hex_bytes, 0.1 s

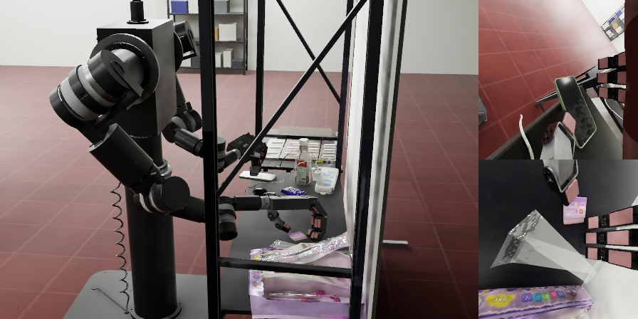R 204 901 1717, 35 61 71, 82 17 -55, 64, tips -26 91 161, -16 156 181, -24 180 158, -21 199 131. L 58 871 2266, 78 60 15, 20 -1 -98, 93, tips -28 -95 160, 10 -193 196, 2 -216 170, 2 -234 140. Camera 925, 0 34 94, 100 0 0

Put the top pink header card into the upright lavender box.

8117FB7F88008008007488008008008008008008008008008008008008008008008008008003E9800800800800800800800800800800800800
